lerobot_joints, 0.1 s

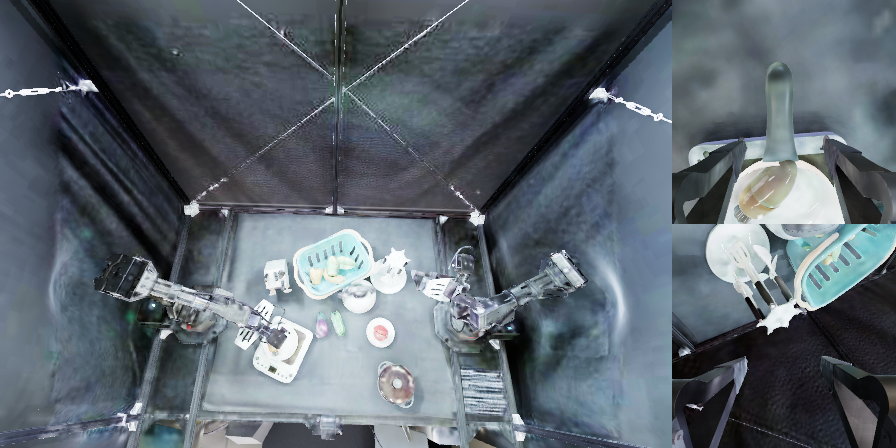R joints 27 -45 39 -52 91 124, 90 -266 289, 68 39 -62, -5 87 48, 63. L joints -13 -16 46 0 59 14, -48 239 83, 0 -1 -100, 88 -47 1, 57. Camera -215 2 1232, 44 0 -90, 3 -100 2
{"right_j1.pos": 26.6, "right_j2.pos": -44.7, "right_j3.pos": 38.7, "right_j4.pos": -51.5, "right_j5.pos": 91.1, "right_j6.pos": 124.0, "right_grip.pos": 100, "left_j1.pos": -12.8, "left_j2.pos": -16.1, "left_j3.pos": 46.4, "left_j4.pos": 0.1, "left_j5.pos": 58.6, "left_j6.pos": 13.7, "left_grip.pos": 90}

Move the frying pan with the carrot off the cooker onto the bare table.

{"right_j1.pos": 26.6, "right_j2.pos": -44.7, "right_j3.pos": 38.7, "right_j4.pos": -51.5, "right_j5.pos": 91.1, "right_j6.pos": 124.0, "right_grip.pos": 100, "left_j1.pos": -13.7, "left_j2.pos": -12.5, "left_j3.pos": 48.2, "left_j4.pos": 0.2, "left_j5.pos": 54.8, "left_j6.pos": 12.7, "left_grip.pos": 88}
